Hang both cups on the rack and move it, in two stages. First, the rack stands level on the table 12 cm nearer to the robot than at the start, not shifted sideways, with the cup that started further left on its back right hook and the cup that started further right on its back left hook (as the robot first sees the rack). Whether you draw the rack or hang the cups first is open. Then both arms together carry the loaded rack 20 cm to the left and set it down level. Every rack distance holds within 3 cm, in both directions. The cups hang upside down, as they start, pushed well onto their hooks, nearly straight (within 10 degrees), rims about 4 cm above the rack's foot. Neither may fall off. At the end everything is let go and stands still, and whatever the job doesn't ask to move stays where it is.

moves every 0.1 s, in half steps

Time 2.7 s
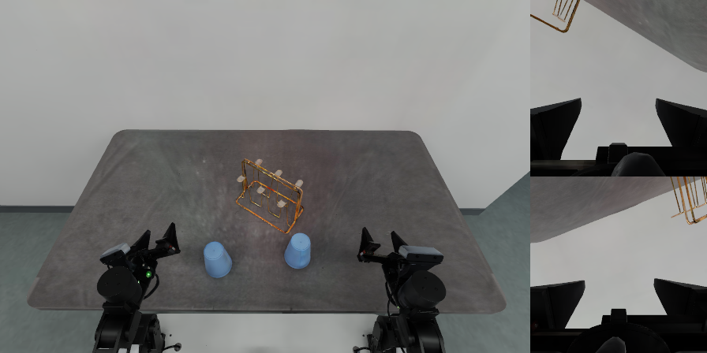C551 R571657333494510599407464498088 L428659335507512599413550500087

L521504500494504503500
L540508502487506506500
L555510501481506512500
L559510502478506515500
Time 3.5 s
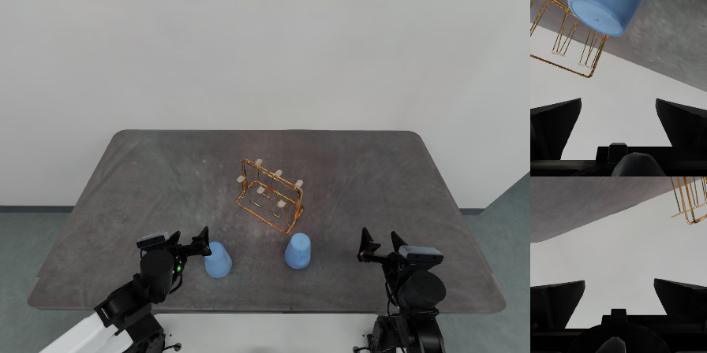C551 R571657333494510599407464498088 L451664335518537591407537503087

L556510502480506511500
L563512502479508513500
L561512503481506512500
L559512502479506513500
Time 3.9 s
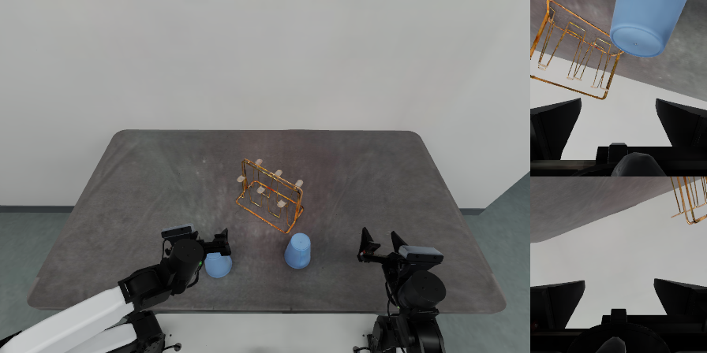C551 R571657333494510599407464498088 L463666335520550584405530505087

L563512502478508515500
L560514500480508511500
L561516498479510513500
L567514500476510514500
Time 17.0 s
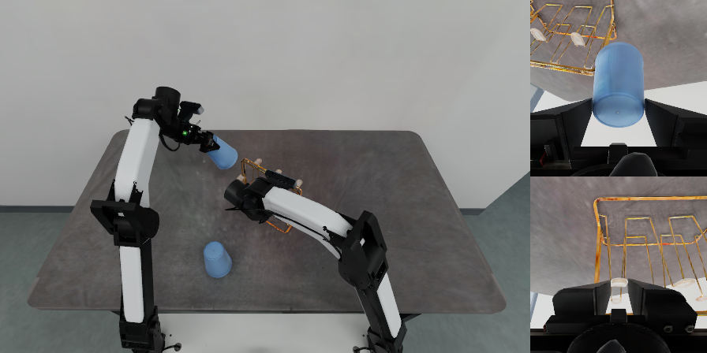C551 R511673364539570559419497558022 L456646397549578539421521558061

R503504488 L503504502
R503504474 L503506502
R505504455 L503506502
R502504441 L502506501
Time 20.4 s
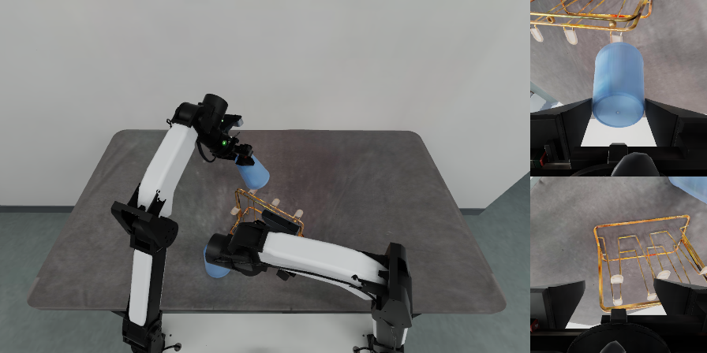C551 R502665323524582552419487557087 L483648381548585523422529555061

R494496490497500505500 L507500488497498505490
R494496490495500504500 L507500488495498504490
R495494488497500505500 L508500486
R500496493 L505502491
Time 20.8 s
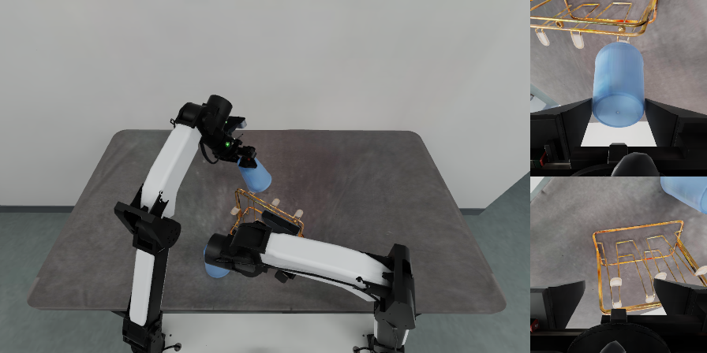C551 R501664321520584551420484557087 L485648378547586521422530555061

hold
L498496499
R503502499 L498496499
R503502499 L498496499
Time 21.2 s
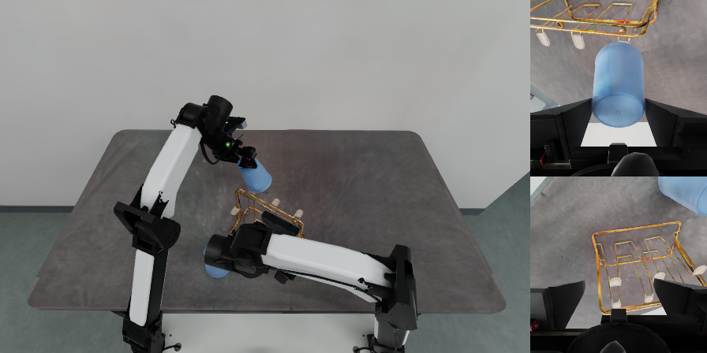C551 R500663321519584551420484557087 L485648378547586521421530554061

R504502500
R504502500
R503502499
R503502499
R504502500
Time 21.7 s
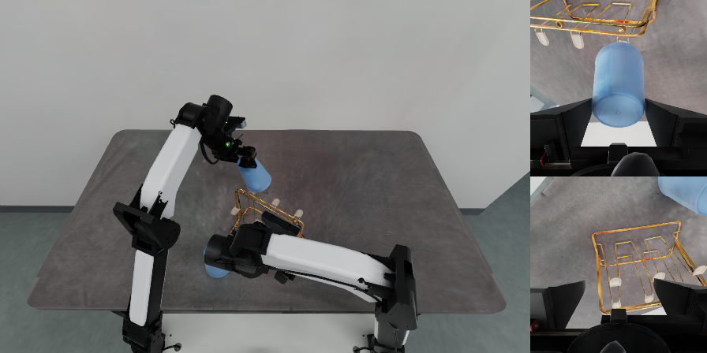C551 R500663321519584551420484557087 L485648378546586521421529554061

R504502500
R503502499
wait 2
R504502500 L494500499499496502490
R504502500 L486500496499492502490
L485504494500492500490
L490508494500492500490
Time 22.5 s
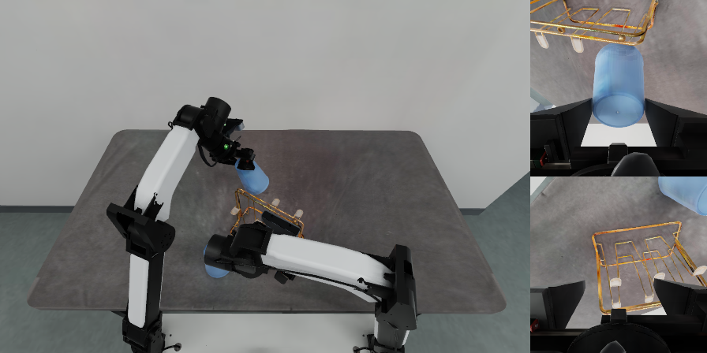C551 R500664321520584551420484557087 L483648376545587522419529551061

L497514498502496501490
L501518498502498504490
L511528497502500508490
L516532496503502511490
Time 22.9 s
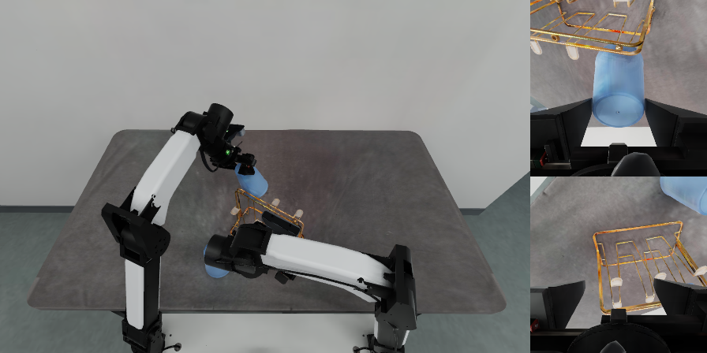C551 R501664321520584551419485557087 L484653375541588522417526550061

L520540498503502515490
L519542499502500520490
L516548500502500524490
L513558498499500530490
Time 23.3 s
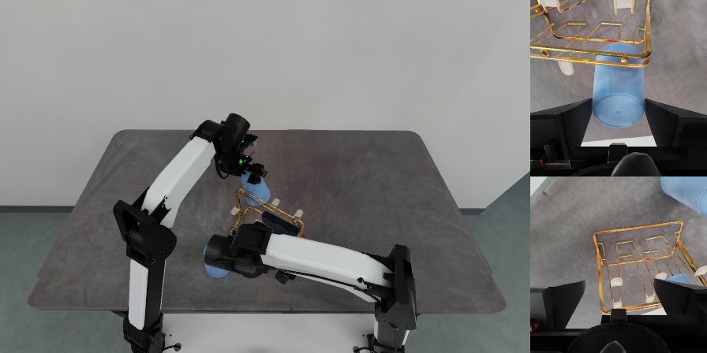C551 R501664321520584551420485557087 L487661374529593523415514551061

L509558501497500529490
L506558501497500529490
L503550502497500521490
L499544502495500516490
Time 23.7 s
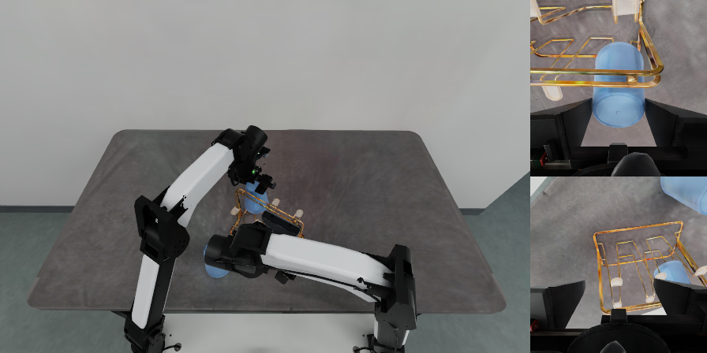C551 R501664321520584551420485557087 L489671373516596521415502552061

L497536501497498510490
L496530500498498508490
L496518502500498504516
L501508503499500502516
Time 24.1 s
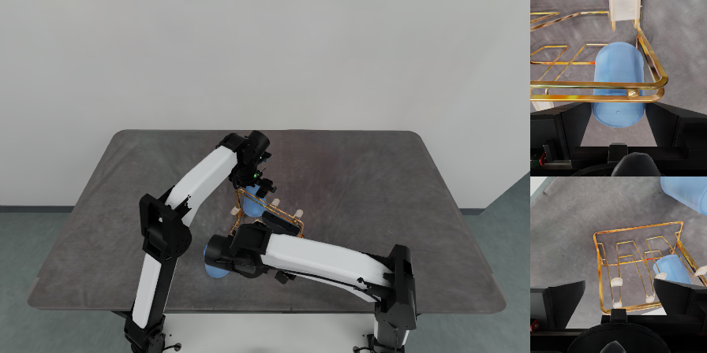C551 R501664321520584551420485557087 L488675373511597520414500552068

L499506502499500502514
L497506501
L498506499
L498506499
L497506501
L497490501
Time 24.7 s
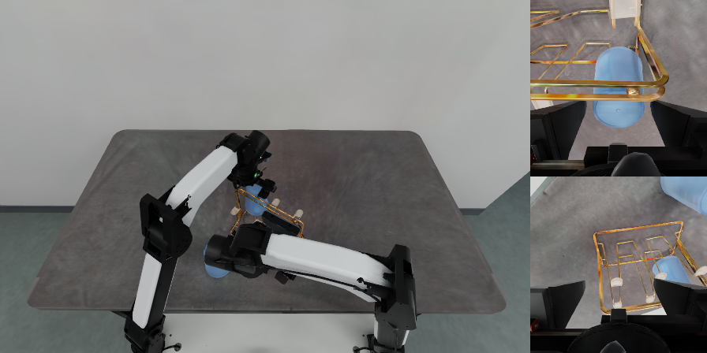C551 R501664321520584551420485557087 L489675374512597520414500552075

L497474498
R488502500497492501500 L489460498501504498500
R477506503496486500500 L480458498503508495500
R459512507490474501500 L465464501509516489500
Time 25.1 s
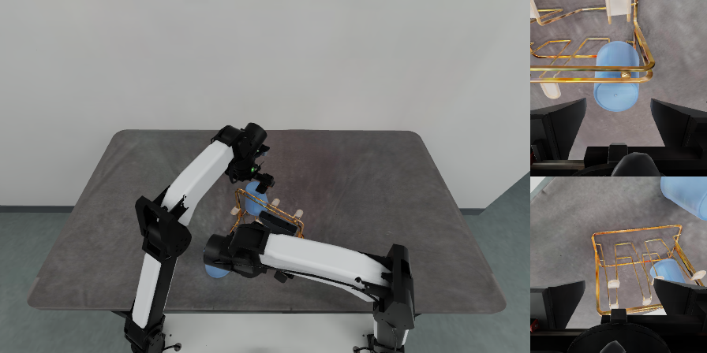C551 R499665321519584551416487553087 L487668374515596522416501554075

R448514507487468502500 L456470505514522483500
R440514507487462502500 L455478511517526478500
R438514508487460502500 L458480513521528475500
R436514507485460503500 L456480512522528474500
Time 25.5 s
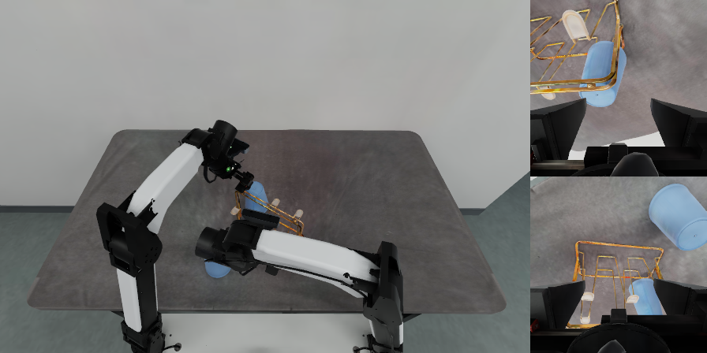C551 R489668323509588547407491535087 L477663374531591528424506565075

R438514508485460503500 L456478512522530474500
R436514507487460502500 L456484512522530474463
R436512507487460502500 L458490508521532475463
R436512507486458504500 L458500508521532475476
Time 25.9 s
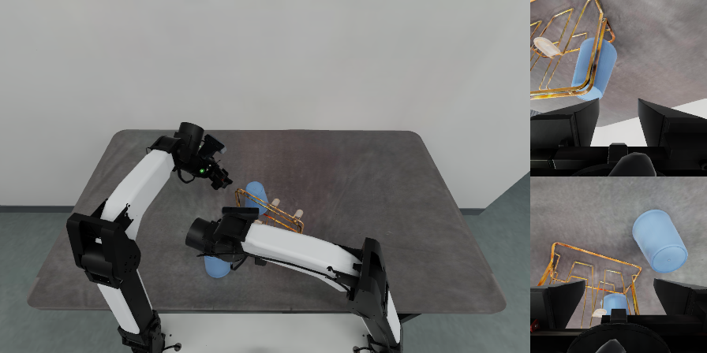C551 R479672325500592540401494513087 L467662376550580532437508577042

R439514506486458504500 L457504507524530475494
R436512507486460504500 L458508506524530475500
R440512504489462503500 L462504506521530475500
R460508502492472502500 L477502503514522483500
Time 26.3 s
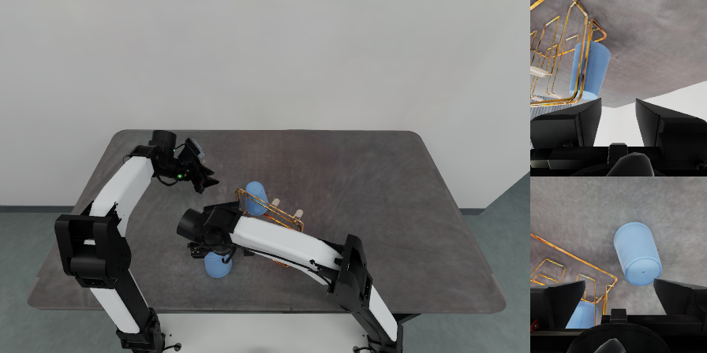C551 R469675326492595531401494491087 L458663378565568533450506587039

R465504501494478503500 L481504501512518486500
R467502502494480503500 L482506499511516485500
R468504503494480503500 L479506500511516485500
R472504500494482503500 L485506498507514488500
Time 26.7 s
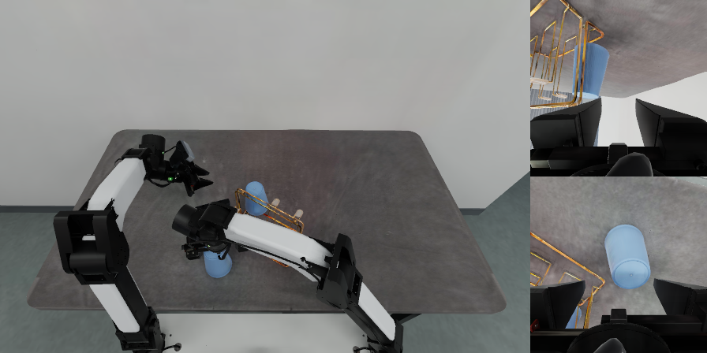C551 R465676327489596527402494481087 L455664378572562532457503590039

R477502500495488504500 L492502498505510491500
R478502499495488504500 L492502498505510491500
R477500500495488504500 L489502498505510491500
R477500500495488504500 L487504499503510490500
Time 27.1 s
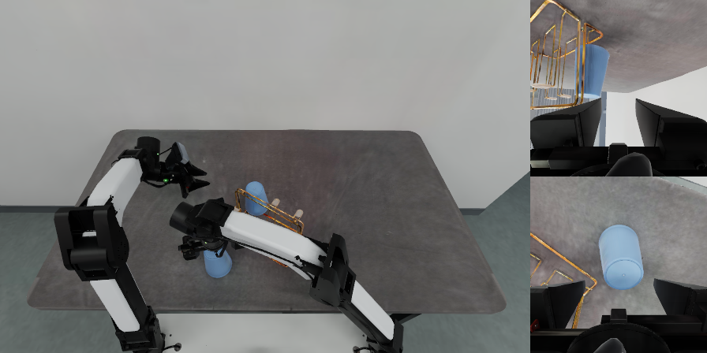C551 R462677327487596524404493474087 L452665379576557530463501593039

R479502500496490502500 L489502498503508490500
R485500498496492502500 L497498498502506492500
R488500497498496503500 L502496497500504496500
R489496498 L502498497
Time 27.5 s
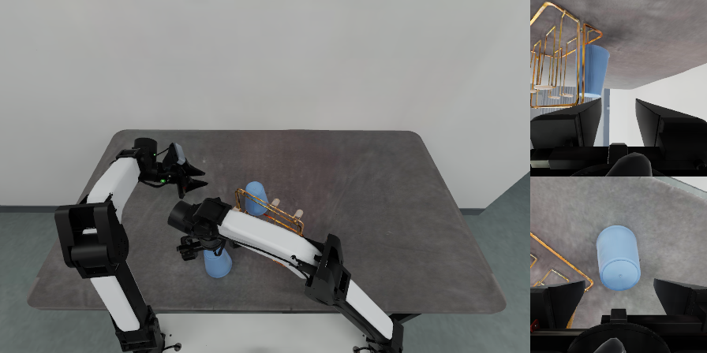C551 R461678327487597522405494470087 L451665379579555529465500594039

R489496498 L502498497
R489496498
R489496498
R489496498
R489496498
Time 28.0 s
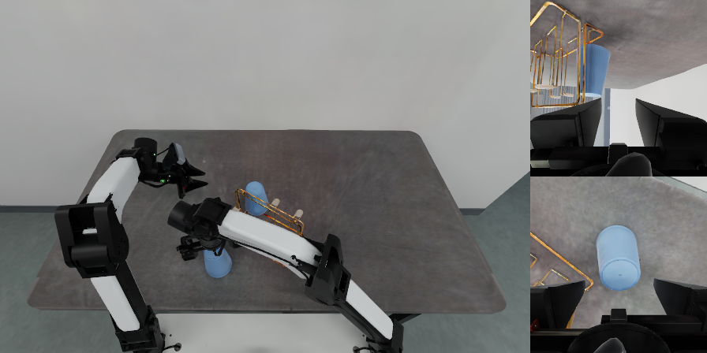C551 R461678327487597522405494470087 L451665378579554528466500594039

R489496498
R491498499
R494498499
R494498499
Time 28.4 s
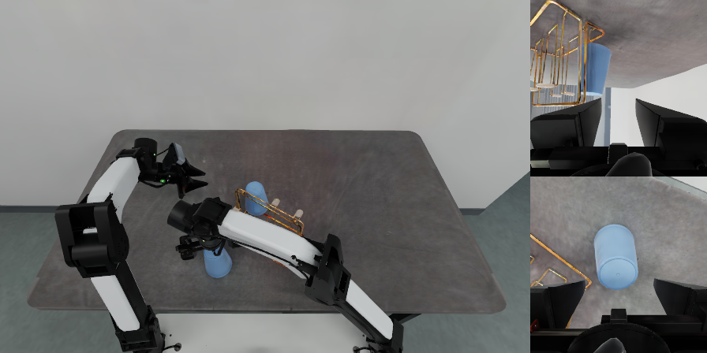C551 R460677327486597522405492470087 L451665378579554528466501594039

R497498498
R497498498
R497500498
R497500498
R497500498
R497498498
R497498498
R497500498
hold
R497508498497498498500
R497518498496498495500
R499532497494498490500
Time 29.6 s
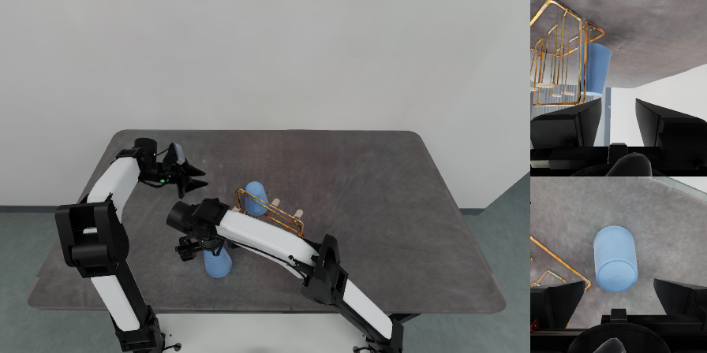C551 R460680327487597520405494470087 L451665378579554528466501594039

R500540500494500487500
R501536498494500490500
R503530499495500493500
R500514500498500496460
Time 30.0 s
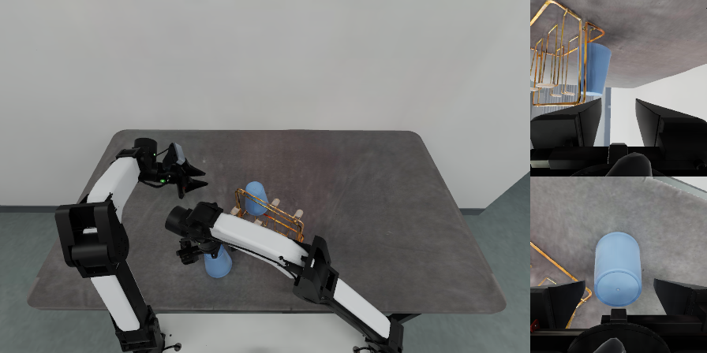C551 R460686327494598518405499470081 L451665378579554528466501594039

R500508500497500498460
R500500500498500499460
R500500500500500500460
R500500500500500500460
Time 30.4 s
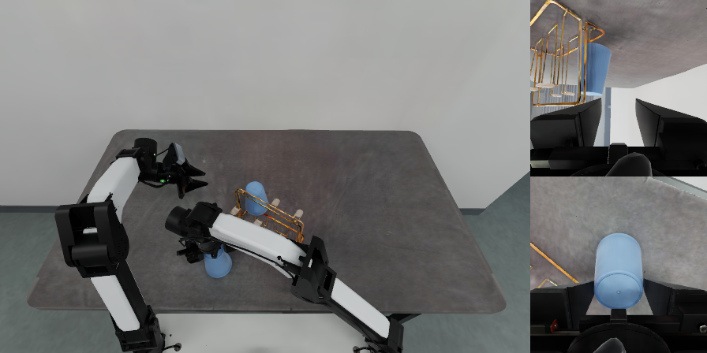C551 R460686327495598517405500470061 L451665378579554528466501594039

R498500499500500500460
R504482498503500506490
R507464495505502512490
R507438495507508520490 L515506490
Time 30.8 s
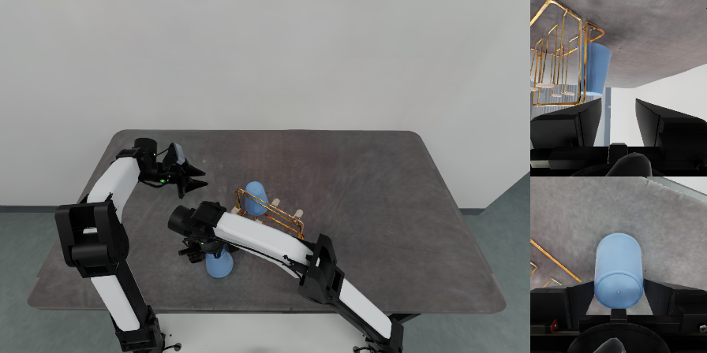C551 R462682327491598518404497471061 L451665378579554528466501594039

R505424496508512523490 L530510480
R506432494507514520490 L534508481
R507434495506516517490 L543510477
R511430497506518517490 L552518470
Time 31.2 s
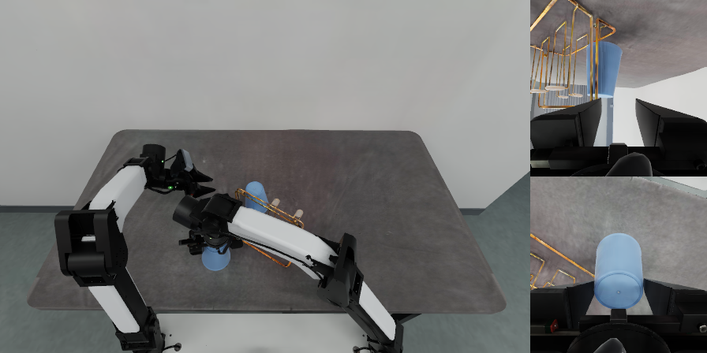C551 R464669326481595523403486479061 L459667373580553527467501595039

R514424496506520517490 L558518467
R525426501506522517490 L549514475502494501500
R537430508504524516490 L539512481502494501500
R539442509504522514490 L530510487
